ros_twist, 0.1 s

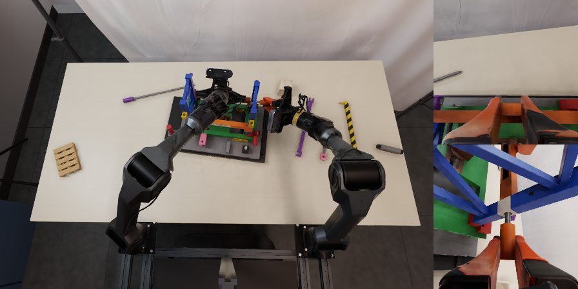R 452 -151 142, 64 62 -46, 64 -9 76, 17. L 483 8 171, 65 -9 -75, -13 -99 1, 18. Camera 2 -3 980, 33 3 -94, 2 -100 -3

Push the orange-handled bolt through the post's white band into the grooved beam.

right_twist: {linear: {x: 0.002, y: 0.024, z: 0.004}, angular: {x: 0.01, y: -0.15, z: 0.02}}
right_gripper: {position: 0.000}
left_twist: {linear: {x: 0.000, y: 0.000, z: 0.000}, angular: {x: 0.00, y: 0.00, z: 0.00}}
left_gripper: {position: 0.000}
